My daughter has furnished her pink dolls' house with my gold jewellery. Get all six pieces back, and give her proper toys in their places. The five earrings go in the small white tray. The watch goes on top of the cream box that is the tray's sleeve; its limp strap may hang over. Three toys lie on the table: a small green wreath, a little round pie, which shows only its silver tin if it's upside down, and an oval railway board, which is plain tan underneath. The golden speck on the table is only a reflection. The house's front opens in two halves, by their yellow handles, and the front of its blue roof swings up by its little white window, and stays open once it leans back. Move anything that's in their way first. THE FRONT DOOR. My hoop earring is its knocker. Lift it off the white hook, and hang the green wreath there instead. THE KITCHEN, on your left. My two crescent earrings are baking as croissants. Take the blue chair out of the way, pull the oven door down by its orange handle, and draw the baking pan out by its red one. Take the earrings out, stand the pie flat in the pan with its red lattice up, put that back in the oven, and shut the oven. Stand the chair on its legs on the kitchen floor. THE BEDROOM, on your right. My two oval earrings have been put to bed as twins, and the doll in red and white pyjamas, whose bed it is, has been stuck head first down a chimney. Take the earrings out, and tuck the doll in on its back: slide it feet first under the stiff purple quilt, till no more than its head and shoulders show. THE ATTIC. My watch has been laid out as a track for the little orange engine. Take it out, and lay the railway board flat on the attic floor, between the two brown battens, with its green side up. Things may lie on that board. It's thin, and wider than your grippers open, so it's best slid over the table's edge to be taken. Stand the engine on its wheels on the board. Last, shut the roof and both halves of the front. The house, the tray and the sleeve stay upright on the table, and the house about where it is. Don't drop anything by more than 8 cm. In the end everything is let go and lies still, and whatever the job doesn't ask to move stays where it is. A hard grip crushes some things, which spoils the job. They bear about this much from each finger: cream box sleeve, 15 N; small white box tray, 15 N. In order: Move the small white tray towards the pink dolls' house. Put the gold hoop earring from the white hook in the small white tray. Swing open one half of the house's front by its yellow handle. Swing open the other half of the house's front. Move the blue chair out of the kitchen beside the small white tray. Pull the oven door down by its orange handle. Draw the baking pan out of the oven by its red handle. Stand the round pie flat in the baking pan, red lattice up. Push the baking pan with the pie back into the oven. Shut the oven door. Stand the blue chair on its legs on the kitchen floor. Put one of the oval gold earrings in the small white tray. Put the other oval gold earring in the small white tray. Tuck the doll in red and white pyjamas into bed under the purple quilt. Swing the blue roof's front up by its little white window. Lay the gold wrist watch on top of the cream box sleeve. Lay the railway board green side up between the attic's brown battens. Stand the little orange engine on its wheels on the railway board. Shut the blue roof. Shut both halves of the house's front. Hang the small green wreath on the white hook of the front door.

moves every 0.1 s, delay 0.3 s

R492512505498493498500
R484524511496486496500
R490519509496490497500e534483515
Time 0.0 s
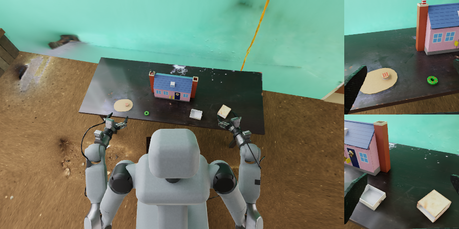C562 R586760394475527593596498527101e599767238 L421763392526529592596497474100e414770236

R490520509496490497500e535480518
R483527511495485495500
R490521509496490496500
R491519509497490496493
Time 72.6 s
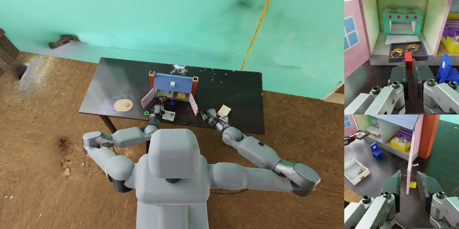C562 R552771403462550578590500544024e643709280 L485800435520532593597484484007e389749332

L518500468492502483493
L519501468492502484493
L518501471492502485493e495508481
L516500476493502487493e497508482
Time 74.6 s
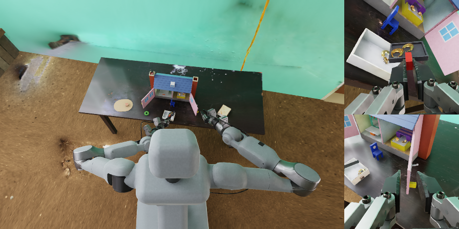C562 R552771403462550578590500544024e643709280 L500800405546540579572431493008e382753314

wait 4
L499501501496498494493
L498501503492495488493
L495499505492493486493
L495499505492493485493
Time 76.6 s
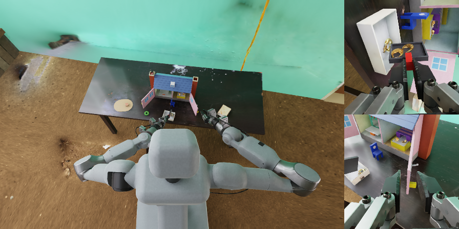C562 R552771403462550578590500544024e643709280 L498801408551541576508410543008e385763300

L495503502494491485493e517520474
L495502502495491485493e522524470
L495502501494491484493
L493503502494491484493
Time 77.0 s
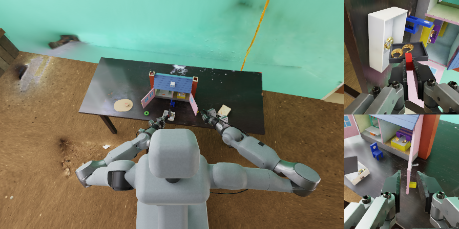C562 R552771403462550578590500544024e643709280 L496802409550537578484415550008e389769292

L496501501498495491493e518514480
L498503500e513510487
L499502500
hold
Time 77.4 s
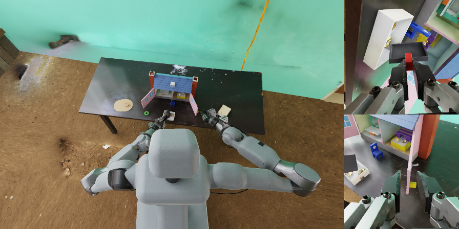C562 R552771403462550578590500544024e643709280 L495802409549533581463424553008e395775283

hold
hold
hold
hold
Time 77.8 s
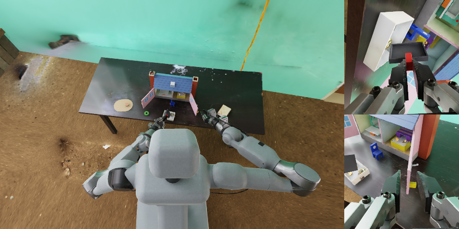C562 R552771403462550578590500544024e643709280 L494802409548533581464423553008e396775283

hold
L502497500502503507493
L504494499504507514493
L506489499505509516493
L506488499505509516493e492494515
L506489501505509516493e495495515
L505490502506508515493
L502491505507507516493
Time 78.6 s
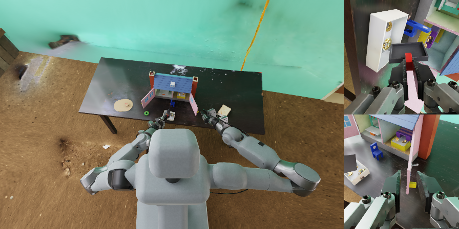C562 R552771403462550578590500544024e643709280 L496800408549539578486415551008e393773287

L501495505506507517493
L499496508507505517493
L497497510507504517493
L496501511507504517493
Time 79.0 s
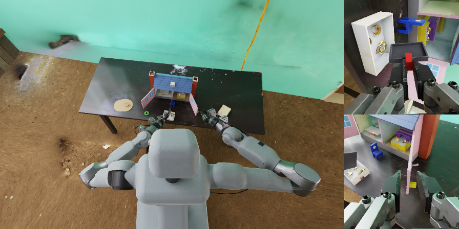C562 R552771403462550578590500544024e643709280 L496798410548543577512410543008e391771295

L494501513508503517493e502499513
L495503512507503517493e503501512
L497502511507503517493
L495501512508504517493
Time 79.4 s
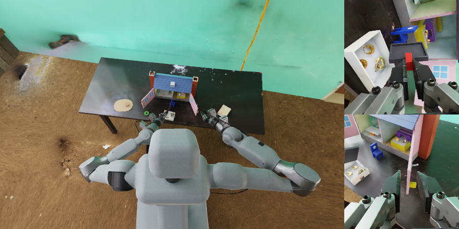C562 R552771403462550578590500544024e643709280 L494797415540544580536412530008e390768302

L496502511507504517493
L494503512507503517493
L496502512507503517493
L496503512507503517493
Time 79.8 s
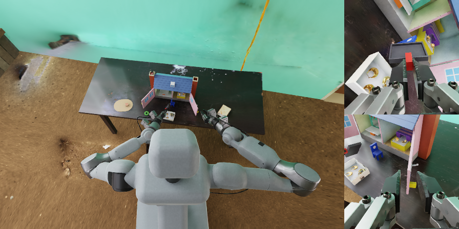C562 R552771403462550578590500544024e643709280 L492798420533544584558421518008e391768307

L496502512507504517493e504501509
L495503512507504517493e504501507
L494503512507503517493
L494504512507503517493
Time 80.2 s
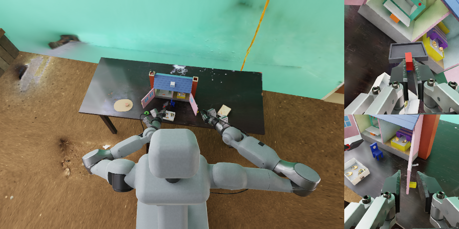C562 R552771403462550578590500544024e643709280 L490798425526541587577436506008e392767312

L495503513507503517493
L494503513507503517493
L495503512507503517493
L494504512507503518493
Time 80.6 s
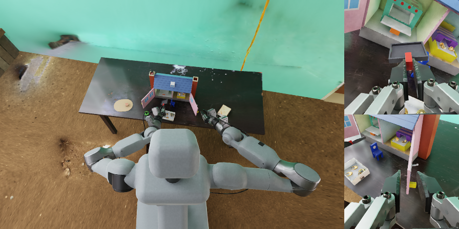C562 R552771403462550578590500544024e643709280 L487799431520535592591459495008e393766316

L495503512507503517493
L494503515507503517493e504501506
L495504518507503518493e506502507
L497505522505502511493
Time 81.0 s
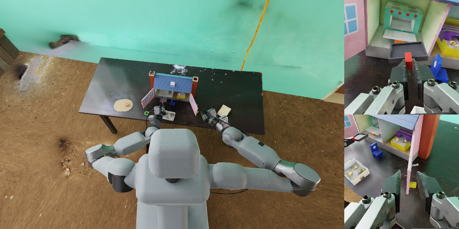C562 R552771403462550578590500544024e643709280 L485800435517529594598481489008e395765320

L500504523502501505493
L501502521
L501500512
L500501510
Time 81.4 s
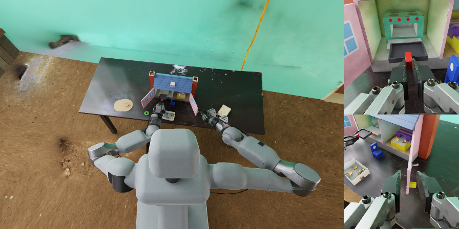C562 R552771403462550578590500544024e643709280 L484801443515524596599498485008e397766323

L501501511
L501500511
L501499509
L501499509
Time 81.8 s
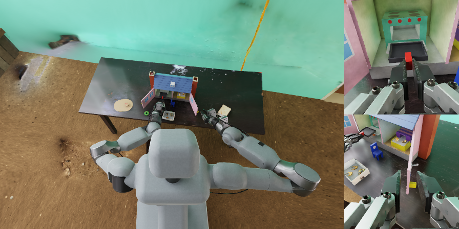C562 R552771403462550578590500544024e643709280 L485802448515524596599499485008e400766326

L501499509
L501500509
L501500506e504504500
L500499503e502503498
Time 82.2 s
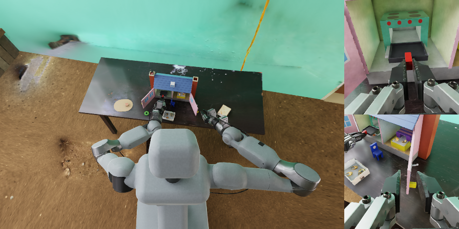C562 R552771403462550578590500544024e643709280 L485802452515524596599499485008e401767327

hold
hold
hold
hold
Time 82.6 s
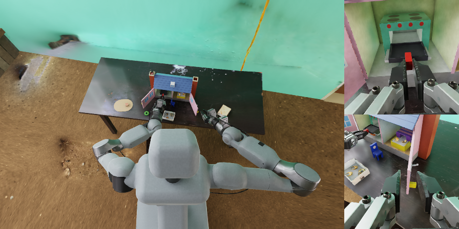C562 R552771403462550578590500544024e643709280 L485802453515524596599499485008e402767327

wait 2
L500501503
L500501506
L501500508
L502498509
L502498509
L502499509
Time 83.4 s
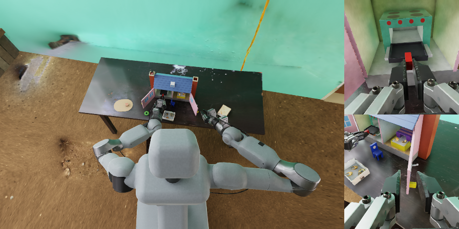C562 R552771403462550578590500544024e643709280 L485803455515525596599499485008e403767328

L502499509
L500500500
L500500500
hold
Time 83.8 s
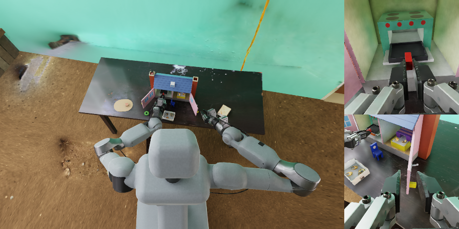C562 R552771403462550578590500544024e643709280 L486803457515524596599499485008e404768329

hold
hold
hold
hold
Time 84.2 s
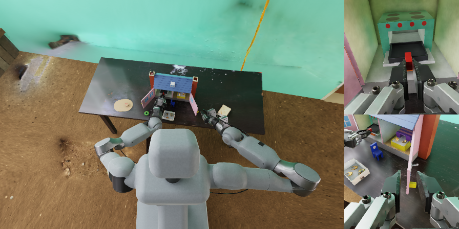C562 R552771403462550578590500544024e643709280 L486803457515524596599499485007e404768329

hold
L501500500500500500515
L501500500500500500515
L501500500500500500512
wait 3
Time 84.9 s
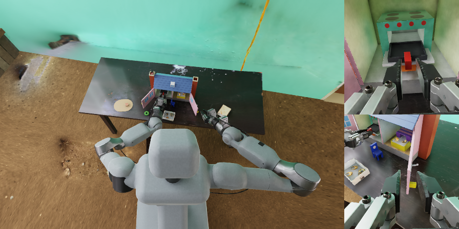C562 R552771403462550578590500544024e643709280 L486803457515524596599499485021e405768329

hold
L499498492
L498496486
L498497483
L499500489
L499501491
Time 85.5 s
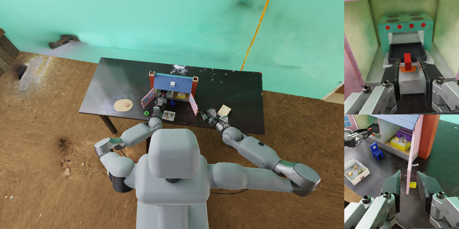C562 R552771403462550578590500544024e643709280 L486802455515524596599499485021e404767329

L498500491
L498501490
L499500491
L499501491
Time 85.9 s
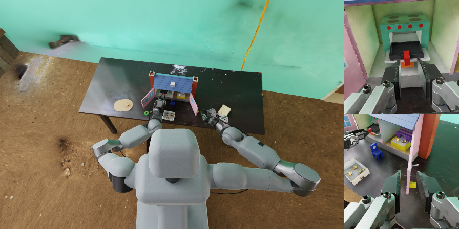C562 R552771403462550578590500544024e643709280 L485801452515524596599499485021e401767327

L499500491
L499501492
L499502495
L499503498
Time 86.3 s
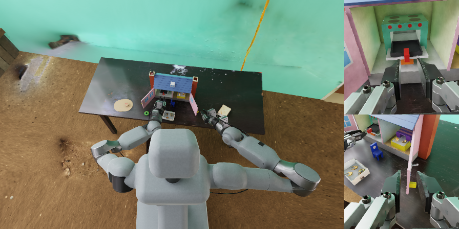C562 R552771403462550578590500544024e643709280 L485800449515524596599499485021e400767325

L499502499
L499502499
L499502499
hold
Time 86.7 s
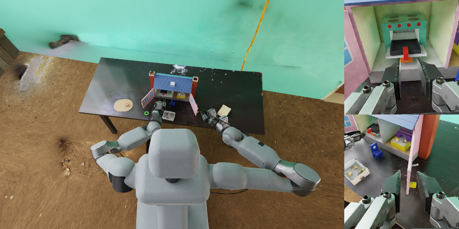C562 R552771403462550578590500544024e643709280 L485800448515524596599499485021e399767325

hold
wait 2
L491501487499498500512
L482502475498495500512
L480503469497494499508
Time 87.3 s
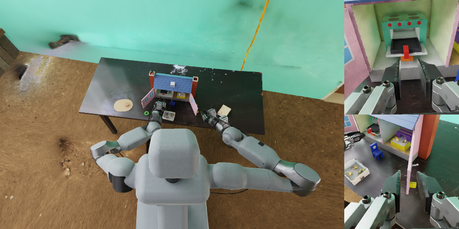C562 R552771403462550578590500544024e643709280 L485801447515524596599499485021e398767323

L490500480498497499500
L486500483498497499514
L477501480498494499513
L473503476497493499509e490500477
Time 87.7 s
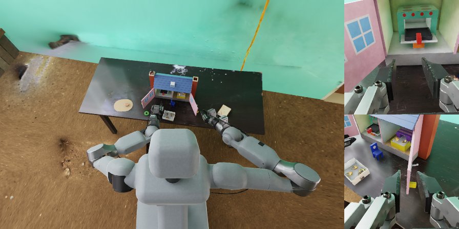C562 R552771403462550578590500544024e643709280 L477802438509527596600499491032e394766318

L485501484498496499500e494502483
L481501487499496499500
L473502486498495499500
L467504483497493499500
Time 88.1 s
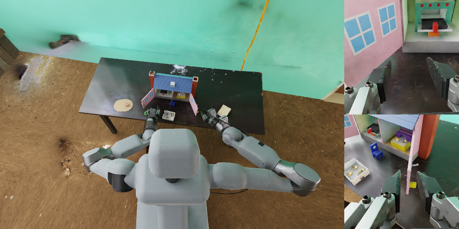C562 R552771403462550578590500544024e643709280 L467803430501531595600498500045e390764311

L480500490499496499500
L480501492499496499500
L471503491498495499500e492495484
L465504489497494500500e490493481
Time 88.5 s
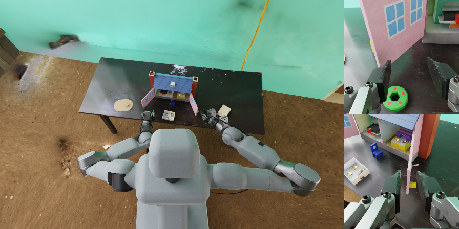C562 R552771403462550578590500544024e643709280 L458805426495533594600498506045e386762306

L478502493498496500500
L477501497499495500500
L470503497498494499500
L462504496498493499500
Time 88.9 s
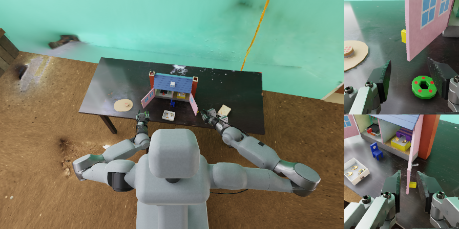C562 R552771403462550578590500544024e643709280 L446807422488537592599499514045e382759301

L475501498499496500500
L476502503498495500500
L470504508497493499500
L465502511498493500500e500501497
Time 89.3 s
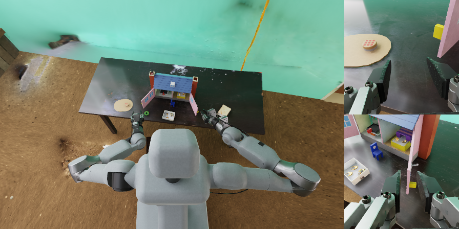C562 R552771403462550578590500544024e643709280 L434808421481540590598499521045e380756299

L475499509499495500500e501502496
L483501510499496499500
L488502513499496499500
L489499516499496500500
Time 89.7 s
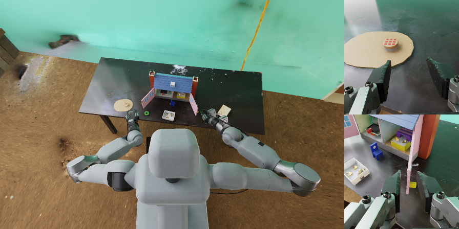C562 R552771403462550578590500544024e643709280 L424810424474543587596500528045e379756299

L491498514500497500500
L492497511500498499500
L494499509500498499500
L495497509
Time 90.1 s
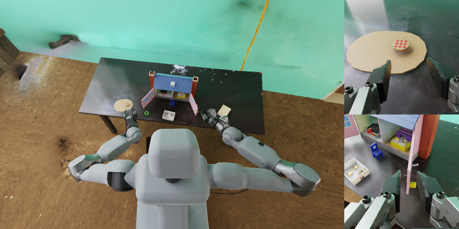C562 R552771403462550578590500544024e643709280 L419811429470544585594500533045e380757300

L496498508500498500500
L495498508
L496498509
L497498506
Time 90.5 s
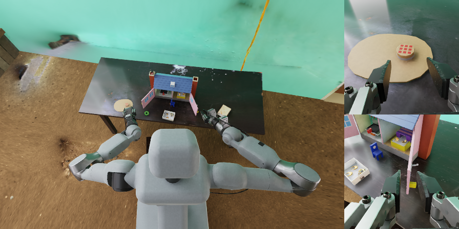C562 R552771403462550578590500544024e643709280 L417811431469545583594501535045e381758302

L500498504
L501498503
L501498502
L501498502
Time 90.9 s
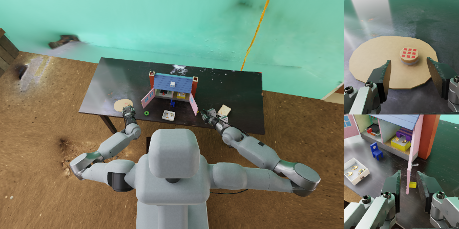C562 R552771403462550578590500544024e643709280 L416811433468545583593501536045e382758303

L501497502
L501498502
L501499501
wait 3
L498503506500499500500
L496505510
L495505510
L495505508
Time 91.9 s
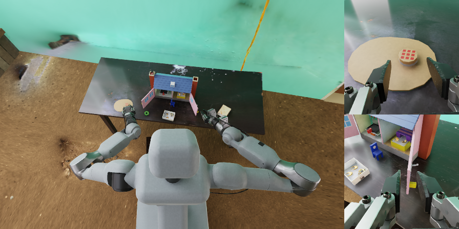C562 R552771403462550578590500544024e643709280 L416811434468545583593500536045e382759303

L496505507
L496505506
L496504505
L498503504
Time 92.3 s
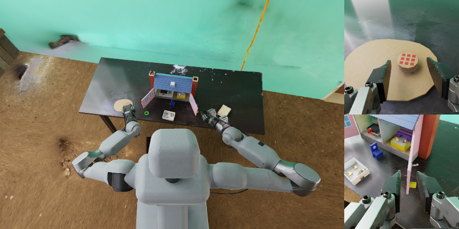C562 R552771403462550578590500544024e643709280 L415813438468545583593500536045e384760305

L498503503
L498504503
L498503502499500500494
L500502501499500500494
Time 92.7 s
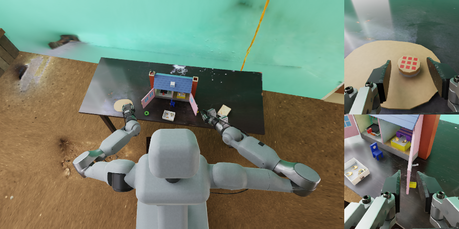C562 R552771403462550578590500544024e643709280 L414814440468545583593500536045e384760306

L500500500500500500488
L500501500500500500488
L500501499500500500488
L499501499500500500491
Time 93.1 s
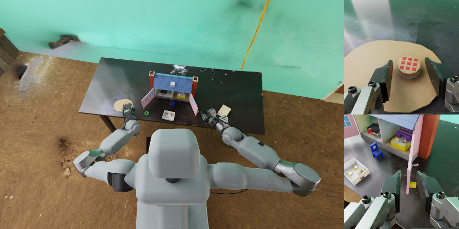C562 R552771403462550578590500544024e643709280 L414815440468546583593500536038e385761307

L499501499500500500493
L500501499500500500494
L499501499500500500494
L499501499499500500504
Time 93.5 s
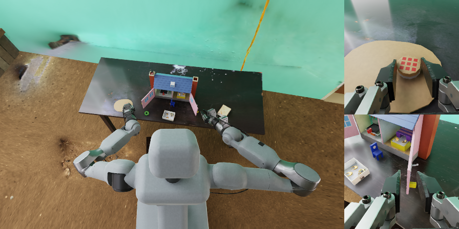C562 R552771403462550578590500544024e643709280 L414815440468545583593500536030e385761307

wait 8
L508483490500501500500
L517466480500502500500
L527467479502505500500
L532480479502506499500
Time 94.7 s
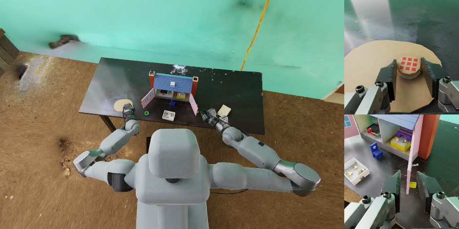C562 R552771403462550578590500544024e643709280 L414812437467547582593501536030e383759305

L531489476501506500500
L520493486501504500500
L520493487501504499500e500502490
L525490482501505499500e500502489
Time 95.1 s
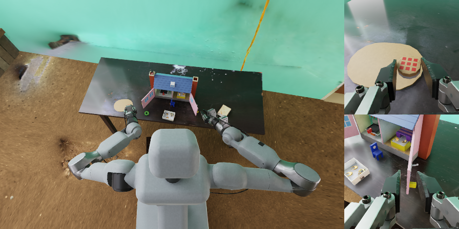C562 R552771403462550578590500544024e643709280 L423804429472546585595501531030e380756302

L531489478501506499500
L519491488501504500500
L523494494500505500500
L531491497501506500500
